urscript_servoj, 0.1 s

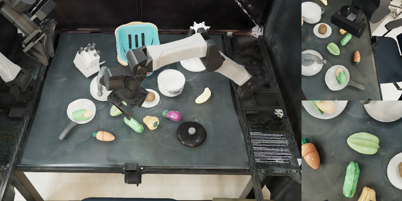R joints 14 136 135 -77 11 51, -153 -6 109, 12 25 -96, 84 -55 -4, 67. L joints -10 59 88 -76 5 -16, -78 272 310, -26 -64 -73, -96 10 25, 52. Camera -828 -54 1036, 62 -1 -79, -2 -100 0
servoj([0.2374, 2.3708, 2.3534, -1.3495, 0.1908, 0.8887]) # right
rq_move(24) # right
servoj([-0.1824, 1.0233, 1.5383, -1.3310, 0.0946, -0.2804]) # left
rq_move(76) # left

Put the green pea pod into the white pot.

servoj([0.2354, 2.3937, 2.3449, -1.3375, 0.1933, 0.9007]) # right
rq_move(26) # right
rq_move(75) # left
